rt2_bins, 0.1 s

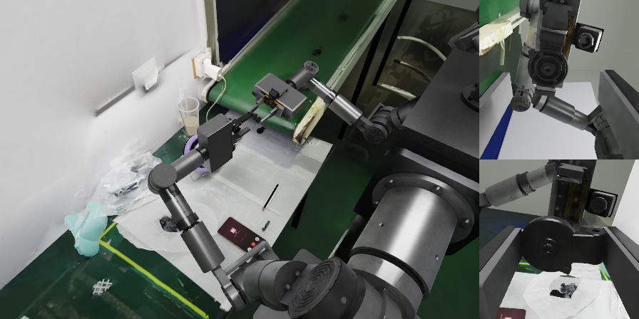R 453 -16 352, 1 100 -2, 98 -1 18, 40. L 454 35 356, -11 -99 0, -2 0 100, 45. Camera 63 534 969, 41 -49 -77, -77 -63 -1

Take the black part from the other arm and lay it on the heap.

0 128 128 128 128 128 128 255 126 121 129 127 128 128 109
